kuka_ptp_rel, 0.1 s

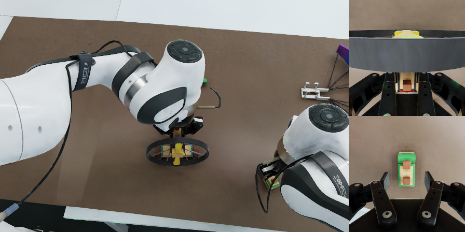R joints 30 -34 -2 -167 -4 133 8, 276 -255 64, 1 0 -100, 44 -90 0, 60. L joints -24 -4 -29 -126 -3 120 126, 340 41 125, -4 4 -100, -12 99 5, 32. Camera -7 8 859, 49 6 -87, 10 -99 -1

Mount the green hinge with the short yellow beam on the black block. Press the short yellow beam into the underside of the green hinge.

L: PTP_REL {A1 -0.02, A2 0.11, A3 -0.02, A4 0.07, A5 0.05, A6 0.00, A7 -0.11}
L: GRIP(0.3)
